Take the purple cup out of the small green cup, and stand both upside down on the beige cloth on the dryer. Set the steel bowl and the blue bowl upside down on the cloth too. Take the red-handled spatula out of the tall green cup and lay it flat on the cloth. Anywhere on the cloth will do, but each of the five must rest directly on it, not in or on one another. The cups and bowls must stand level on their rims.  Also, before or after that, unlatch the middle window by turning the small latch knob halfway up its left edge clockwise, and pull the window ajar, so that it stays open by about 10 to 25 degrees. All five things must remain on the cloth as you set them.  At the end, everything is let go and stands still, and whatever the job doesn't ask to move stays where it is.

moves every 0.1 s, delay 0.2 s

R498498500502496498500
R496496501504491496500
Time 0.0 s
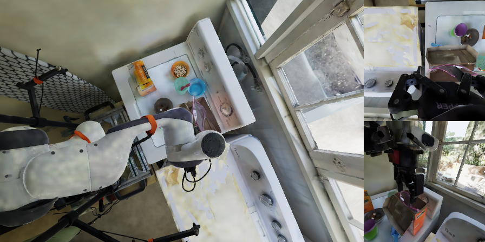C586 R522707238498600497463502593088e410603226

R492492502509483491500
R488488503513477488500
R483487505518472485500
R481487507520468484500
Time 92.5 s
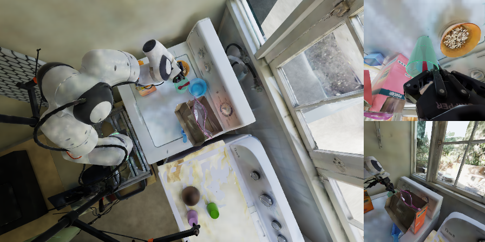C586 R505760332544589488521503598006e428619277

R501501497
R501501496
R501500496
R501500496
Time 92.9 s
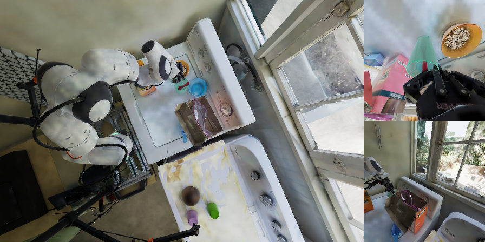C586 R505761332545589488521503598006e428619278

R501501497
R500501497
R499501497
R499501498
R499501498
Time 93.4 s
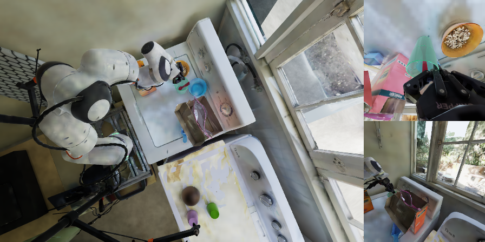C586 R505761332546588489520502598006e427619278

R499501498
R499501498
R499501498500500501521
R499501498500500501521
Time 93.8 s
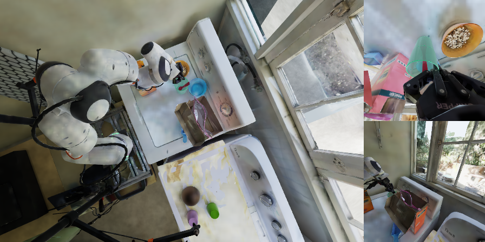C586 R505761332546588489519502598006e427619278

R499501498500500501520
R501499501501500500511
R502497504
R503496504
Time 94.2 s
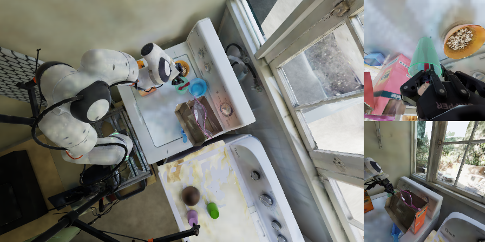C586 R504762330545588488519503598027e427619278

R502497503
R502497503
R502497503
R502497502
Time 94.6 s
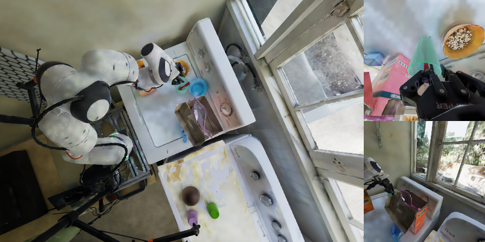C586 R505761331546588489519502598026e427619278

R501498501
hold
R496491501
R492482501
R485468502
R478458501
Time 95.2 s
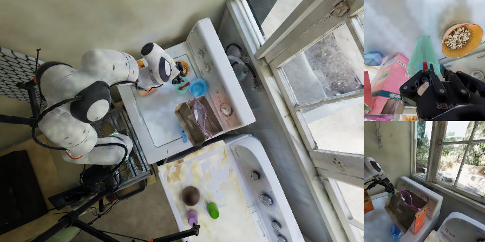C586 R505760332546588490519501598026e426618276

R485455489499504498513
R495457476499508497513
R506470466500507498511
R512482463500505499500
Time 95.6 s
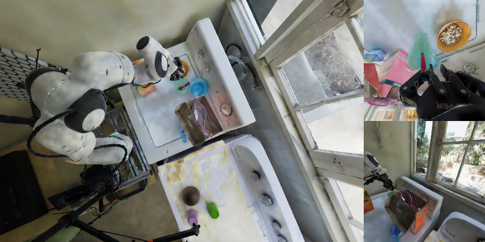C586 R504750334548587490521500598033e425614270

R510493467499503501500
R506498473
R500501483
R496502490
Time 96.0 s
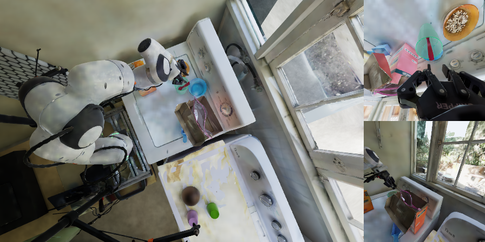C586 R509743325550586488527498596040e426610262

R494502494
R494502495
R494502495
R494501496
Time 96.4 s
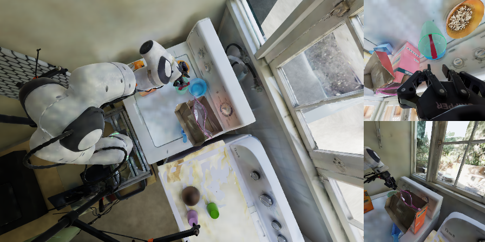C586 R510743323549586487528499596040e427610261

R496500497
R497499499
hold
hold
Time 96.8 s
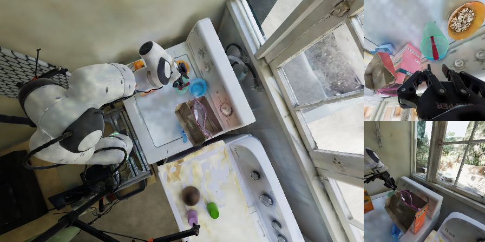C586 R509743322548587487527500596040e427610261

hold
hold
hold
R501500501499494500500
